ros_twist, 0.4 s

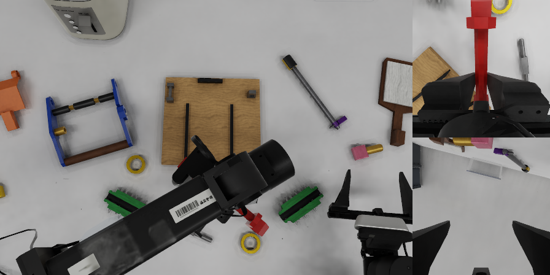R 244 -322 124, 99 -8 -8, 6 97 -23, 88. L 203 -35 107, 0 0 -100, -78 62 0, 16. Camera 160 5 759, 24 0 -97, 2 -100 0

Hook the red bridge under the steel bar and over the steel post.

right_twist: {linear: {x: 0.000, y: 0.000, z: 0.000}, angular: {x: 0.00, y: 0.00, z: 0.00}}
right_gripper: {position: 0.088}
left_twist: {linear: {x: -0.001, y: 0.004, z: 0.003}, angular: {x: -0.01, y: 0.01, z: -0.71}}
left_gripper: {position: 0.000}
